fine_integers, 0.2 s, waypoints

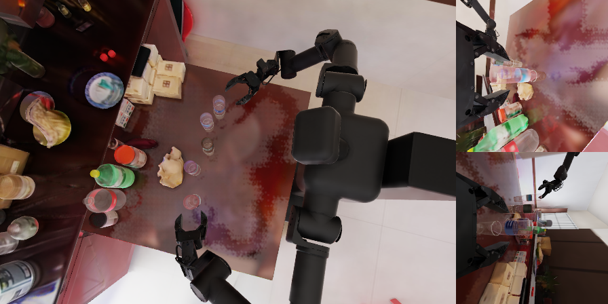R 382 -253 161, 62 78 -6, 78 -63 0, 80. L 406 315 239, 25 -62 -74, 92 38 0, 79. Camera 275 207 1349, 4 -16 -99, -97 -24 0
38158,-25332,16101,-17412,-8337,-16463,7991,40598,31533,23894,13781,20609,-5369,7930

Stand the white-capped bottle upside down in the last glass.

37781,-25898,16093,-17483,-8337,-16437,7984,40598,31534,23888,13796,20611,-5358,7968
